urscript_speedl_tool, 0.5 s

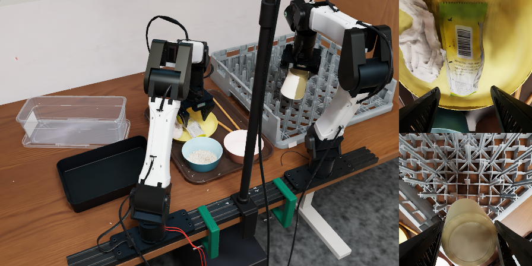R 304 626 1026, 9 94 34, 95 2 -30, 64. L -16 756 963, 0 100 -1, 86 0 51, 64. Camera 811, 0 64 76, 100 0 0

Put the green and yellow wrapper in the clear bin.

speedl(in_tool([-0.016, 0.002, 0.049, -0.05, -0.01, 0.01]), a=5) # right
rq_move(90) # right
speedl(in_tool([-0.001, 0.000, 0.038, 0.00, 0.00, 0.01]), a=5) # left
rq_move(84) # left
